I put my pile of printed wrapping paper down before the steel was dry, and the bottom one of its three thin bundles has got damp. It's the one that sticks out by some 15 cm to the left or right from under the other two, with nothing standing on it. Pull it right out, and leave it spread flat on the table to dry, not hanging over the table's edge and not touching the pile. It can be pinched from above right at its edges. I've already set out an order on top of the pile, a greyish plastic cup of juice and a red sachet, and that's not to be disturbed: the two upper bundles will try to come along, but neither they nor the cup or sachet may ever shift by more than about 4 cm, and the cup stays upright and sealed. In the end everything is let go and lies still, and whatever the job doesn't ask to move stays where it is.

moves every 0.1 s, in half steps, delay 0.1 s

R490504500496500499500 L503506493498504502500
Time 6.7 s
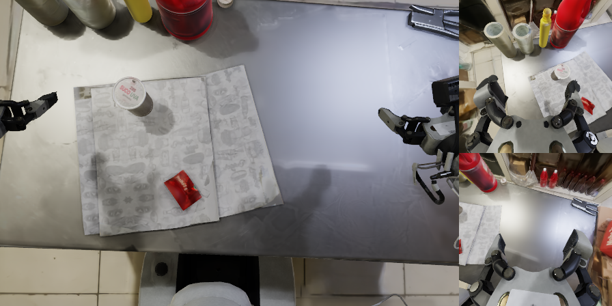C585 R591650288481559578597499525121e620647172 L418645294523558578596501471121e391651180

R479510498493500497500 L508512486496508503500
R457518496487498496489 L514526475495518505500e474476470
R440526494481498495489 L518536466494524509500e467466461
R432526494481498493484e523458551 L514546463490524512500
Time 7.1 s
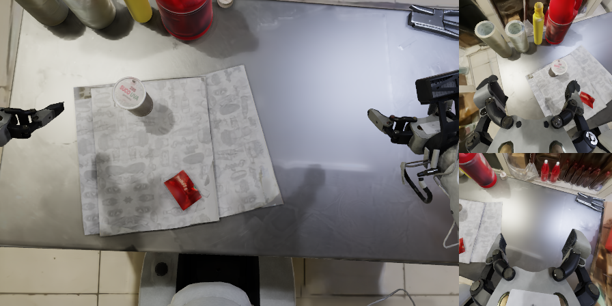C585 R585653287482566573597500524114e621644175 L421648291529561574592503462121e389649178

R432526494481498493490e516460558 L518546462492526510500
R450520495487498494494 L511534472493518507500
R451520497487498494489 L512538474493518507500e478472480
R440528496481498495490 L517544471494524509500e474466480
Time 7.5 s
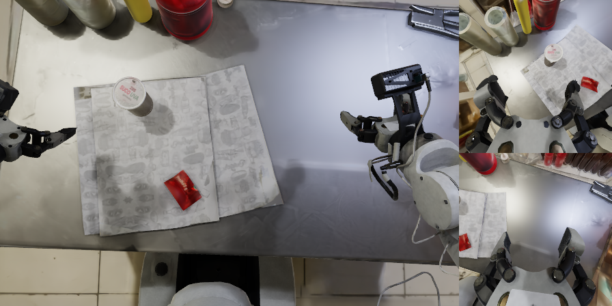C585 R573659285485575564597499524100e623639186 L424656284536566566584507447121e386646172

R445522498485496497494e492484556 L511542472492520510500
R447522499485498497489e494478556 L513542473491520508495
R449530497482500493490 L515546471492524510495
R451524499485498495494 L512540476493520507500
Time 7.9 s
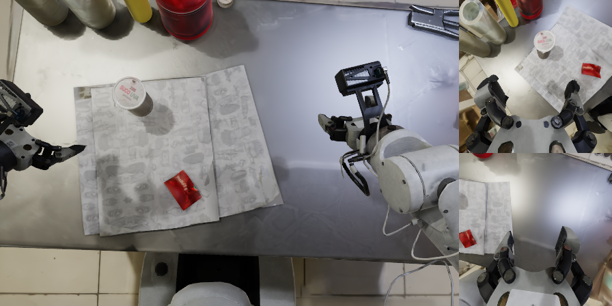C585 R563665284487583554597499525086e620638197 L427664278541572556574509433118e383641170

R451528499485498497490 L510542478493520507500
R447536497481500495490e482468560 L512550476492524510500
R455532496485498495493e489464553 L510542478491520508500
R460528501486498492489 L509542482493520507500
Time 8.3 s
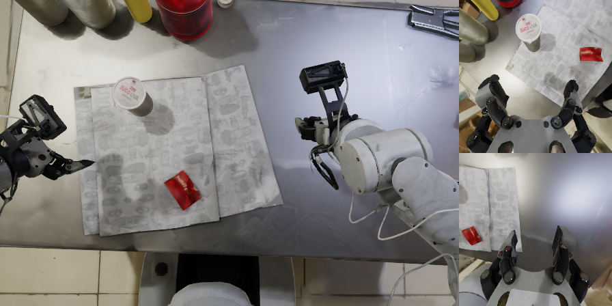C585 R552672283489590542597500525074e615637208 L430673273545577545562509422117e381639170

R451540497481500495490 L511548482494524509500
R457534496485500495494 L509542484493520507500e486480515
R463538498485500495489e471480544 L508542486493520507500e485476519
R459546497481500495490 L505552485492524510500
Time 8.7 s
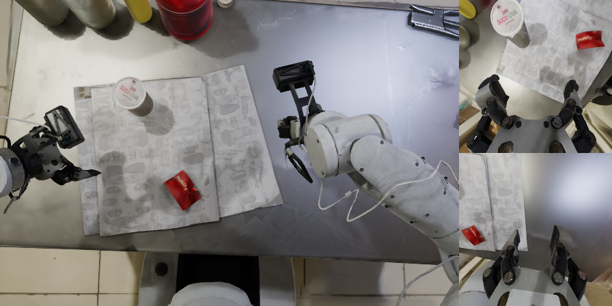C585 R543679282492594532597499525062e609633218 L432682269547581534548508413117e380637173

R467540498485500495494 L506544487493520507500
R467544498485500495490 L504542491495520507494
R465556496481500493491e456490538 L506550491494524509494e494486534
R471548495483498495494e465486533 L509542492493518505500e490478534
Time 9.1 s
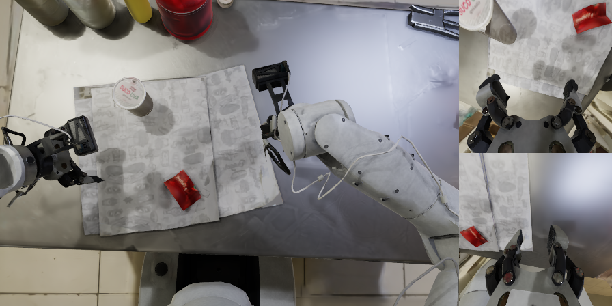C585 R535688281495598520597500526049e602632225 L433692266547586522533506406113e379636177

R486542500487500494500 L499538494495518507500
R490542502487500496500 L500538498495518507500
R487540498487500496500 L506532499495514505500e501494530
R491536497489500496500e479486518 L502524502497512505500e489474530
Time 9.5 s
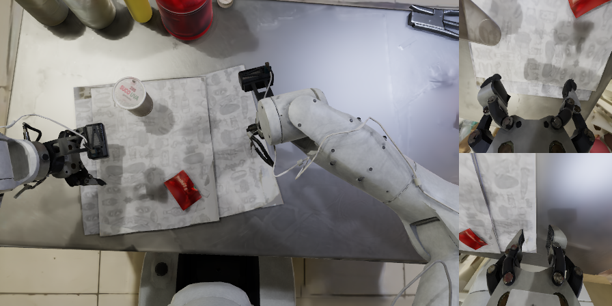C585 R532697281498599510596499526046e595631230 L434700264545588512520503402111e379635183

R493526495491500497500e487476519 L496518501497508505500
R503516504 L498516500499506504500
R501514504498500498500 L500514500498506502500e493480519
R500516500496500499500 L500512498498506502500e491476520
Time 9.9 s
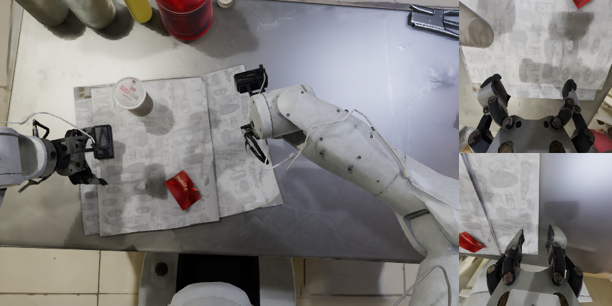C585 R530702281499600505596499526046e592629233 L434704264544590508514502401111e378632187

R500516498494500499500e490480512 L492510503499506504500
R499516496494500499500e490474514 L498510502
R505512505 L498510502500504502500
R503512504497500496500 L502510500498506502500e497484517
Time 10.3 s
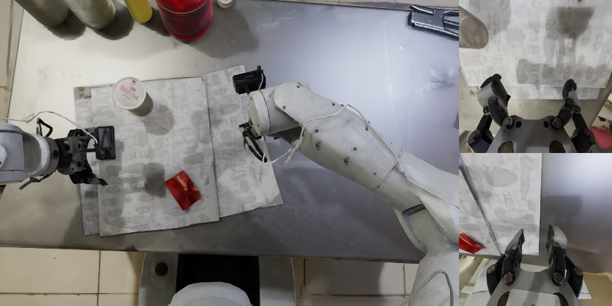C585 R530705280500600501596500526046e591627234 L434707264543590505510501401111e377630191

R502508500 L500504500e496486513
Re497490505 L494500503
Re501490504
hold
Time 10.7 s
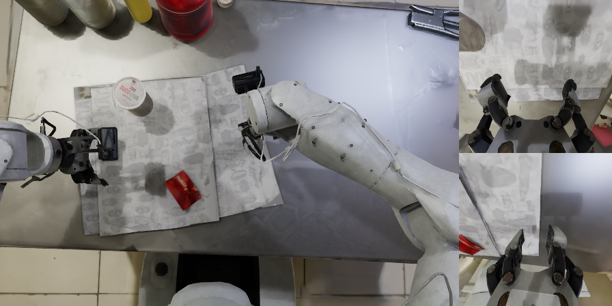C585 R530706280501600500596499526046e590626235 L434707264542591504508500400111e377628192

hold
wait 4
R500512500 L500514500
R500524500 L500528502
R500522498 L506524497
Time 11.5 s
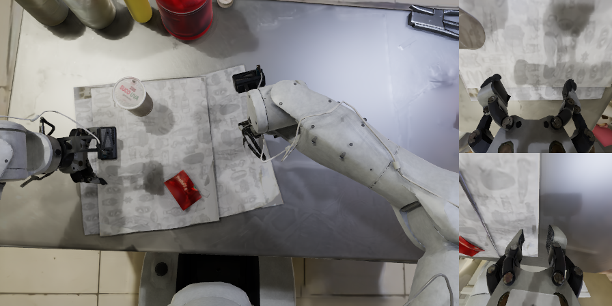C585 R530707281501600501597499526046e589626235 L433709265541591505508501400111e377628193

R501520496 L505520495e497490509
R500520498e497492505 L504520497e496484513
R502520498e497490505 L496518501
R504510501 L500510500
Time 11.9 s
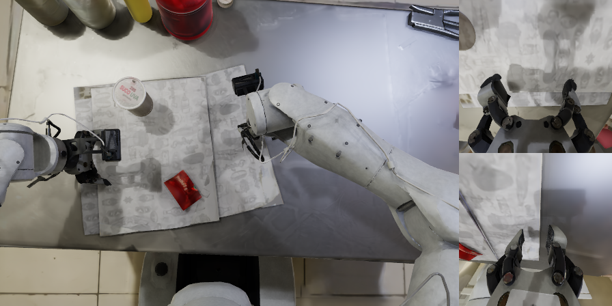C585 R530711280501600500597500526046e588627235 L434713264542591504508501400111e377628194

R500506502 L502510500
R500510500 L504512499e498490511
R500512498 L504512497e498486513
R499512496 L498508500
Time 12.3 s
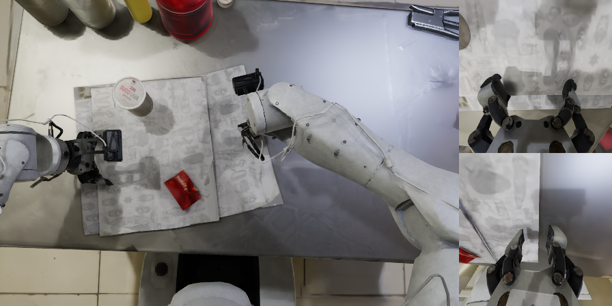C585 R530713281501600500597499526046e588626236 L434716264542591504508500400111e378628195

R499512496 L498508502
R502508498500500500460 L498510500
R502506498500500500460e499488504 L500510498e497488509
R500504498500500500468e499488504 L501508496e497488509
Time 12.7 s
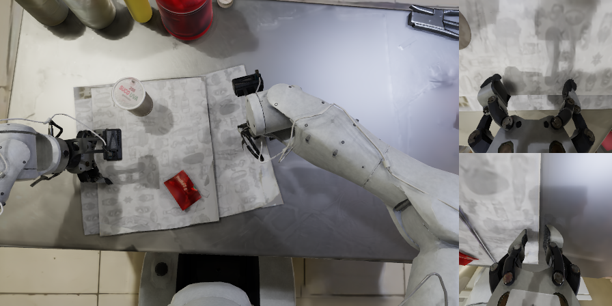C585 R530714281501600500597499526023e587627236 L434716265542590505508501400111e377627196

R502502500500498500487 L499508494
R498500498500498500492 L499508494
R498500498500500500492 L499508494
R498500498500500500492 L499506494
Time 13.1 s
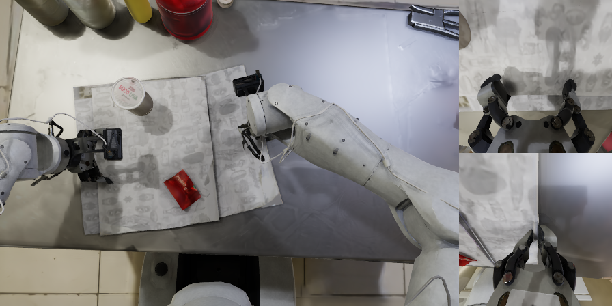C585 R531714281501600500597499526009e588626236 L434716265542590505508502400111e377625197

L499506494
L499508494
L499508494
L499506494
L499506494
L499508494
L499508494
L499506494
R506498499 L499506494
R514496500 L499508494
R536496500 L499508494
R555498500 L499506494
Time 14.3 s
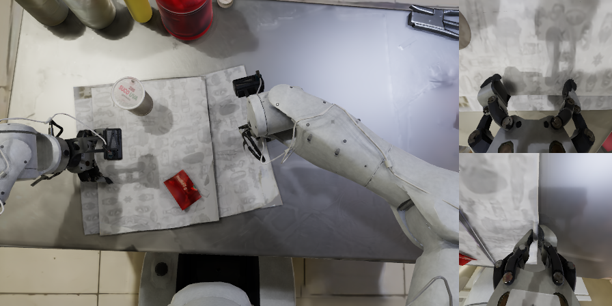C585 R531714280500600500596500527009e589625235 L434716265542590505508501400111e377625197

R578502502 L499508494e497486509
R588502503 L499508494e497484509
R572504503 L496508491
R570502504 L494508491
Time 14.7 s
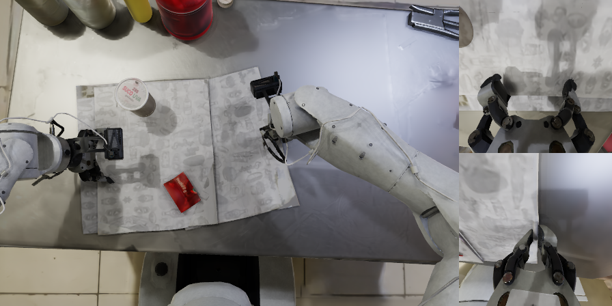C585 R542714280500600500596500528009e597624232 L435716265543590505508502400111e377623199

R578500504 L494508491
R574502505 L495508493
R574502503 L495508493
R580500504 L497506492e497486507
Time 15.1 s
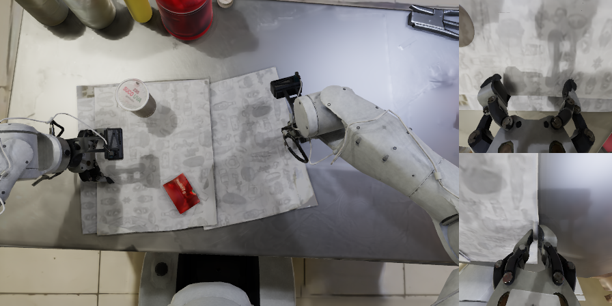C585 R553714280500600500596500528009e604622228 L435716265543590505508502400111e377623199

R574500503 L497506492e497484509
R572500503 L495506493
R578500502 L497506492
R572500503 L497506492
